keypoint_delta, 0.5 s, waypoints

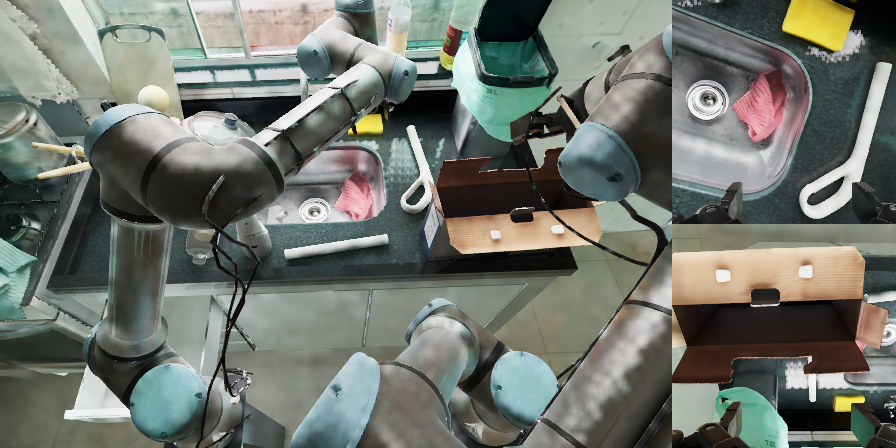R 342 498 480, -2 88 48, -100 -1 -3, 88. L 74 707 732, 16 98 -7, 93 -12 36, 87. Camera 917, -2 85 53, 100 2 0

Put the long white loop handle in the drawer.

L629612549512489470512503514
